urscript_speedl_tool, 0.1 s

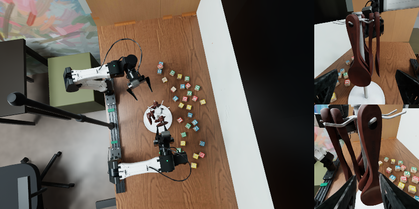R 20 916 47, -16 19 97, 99 6 15, 35. L -74 914 226, 49 9 -87, -87 7 -48, 91. Camera 1261, 0 98 18, 100 0 0

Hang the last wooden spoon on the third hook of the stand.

speedl(in_tool([0.029, -0.065, -0.094, -0.30, 0.00, -0.04]), a=5) # right
rq_move(47) # right
speedl(in_tool([0.000, 0.000, 0.000, 0.00, 0.00, 0.00]), a=5) # left
rq_move(0) # left
